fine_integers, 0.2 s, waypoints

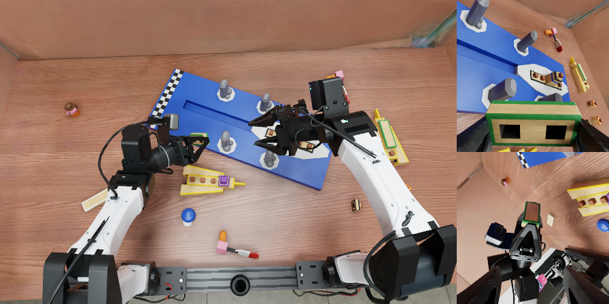R 326 -45 257, 14 85 -51, -63 -31 -71, 52. L 346 102 177, 54 -74 -40, -35 -63 69, 63. Camera 32 32 909, 36 -1 -93, -4 -100 0
32614,-4529,25733,-19555,8005,2644,5221,34610,10213,17738,20877,-916,8506,6304

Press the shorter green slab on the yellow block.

32504,-4306,25219,-19552,8092,2861,5154,33048,4615,21258,18130,-1996,9101,4922
